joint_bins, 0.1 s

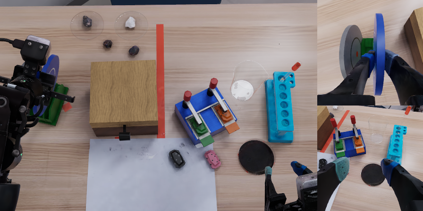R joints -29 86 -57 119 73 -33 57, 181 -220 191, 91 17 -38, 19 -98 1, 44. L joints -15 -34 7 93 -27 -8 63, 379 245 177, 63 -2 -78, -24 -95 -17, 9. Camera 29 10 901, 36 0 -93, -1 -100 0

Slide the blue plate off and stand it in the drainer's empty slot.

128 128 128 128 128 128 128 121 127 129 129 127 129 128 129 0
